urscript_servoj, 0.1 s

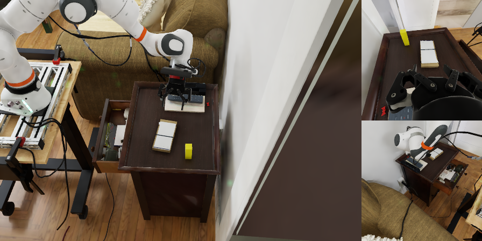R joints 23 57 -9 -84 -37 111 -42, 631 13 78, -11 -75 -65, -99 16 -1, 88. Camera 731 -840 1141, -4 60 -80, 100 7 0
servoj([0.4087, 0.9954, -0.1595, -1.4591, -0.6522, 1.9361, -0.7294])
rq_move(0)

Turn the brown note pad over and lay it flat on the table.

servoj([0.4143, 0.9587, -0.1620, -1.5047, -0.6519, 1.9200, -0.7265])
